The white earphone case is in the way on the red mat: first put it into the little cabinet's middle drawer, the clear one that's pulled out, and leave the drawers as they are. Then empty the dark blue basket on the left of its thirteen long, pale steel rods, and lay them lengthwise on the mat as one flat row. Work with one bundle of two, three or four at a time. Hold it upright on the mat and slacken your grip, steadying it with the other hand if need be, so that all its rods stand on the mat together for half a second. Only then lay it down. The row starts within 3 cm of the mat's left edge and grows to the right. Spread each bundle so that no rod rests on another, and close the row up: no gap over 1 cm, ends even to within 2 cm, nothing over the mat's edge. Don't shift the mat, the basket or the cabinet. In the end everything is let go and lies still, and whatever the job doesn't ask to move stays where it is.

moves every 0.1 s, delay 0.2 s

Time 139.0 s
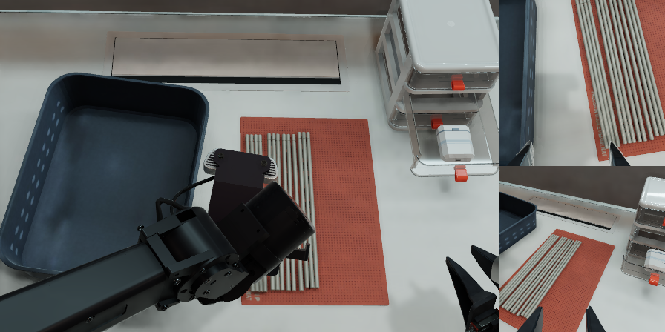C560 R562658317458532585590502543027 L499677331507582556599501486048

L476492484500508500500
L482494488500507500500
L486496490499506500500
L488496491499505500500
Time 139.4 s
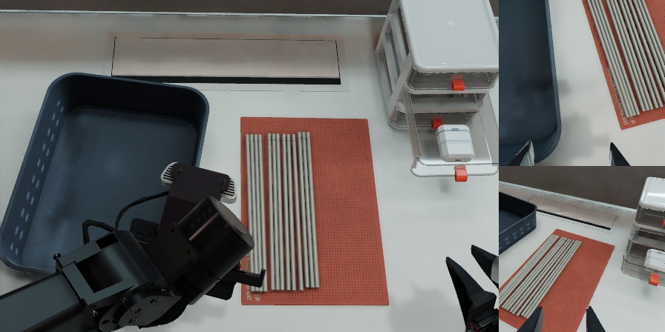C560 R562658317458532585590502543027 L489673324513583555597501476048

L489497492499505500500
L491498493500504500500
L493499494500503500500
L494499495
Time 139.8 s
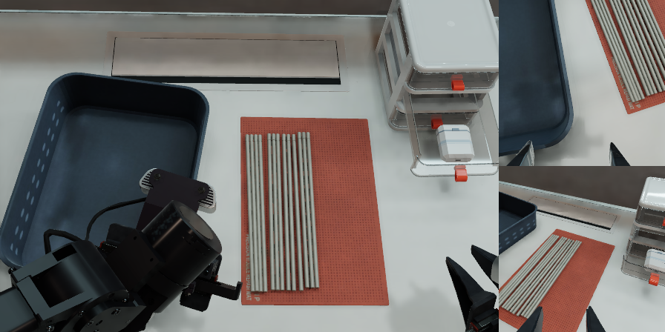C560 R562658317458532585590502543027 L484672321516583553596500471048

L494499496500503500500
L493499496500503501500
L494499496500503501500
L497500497
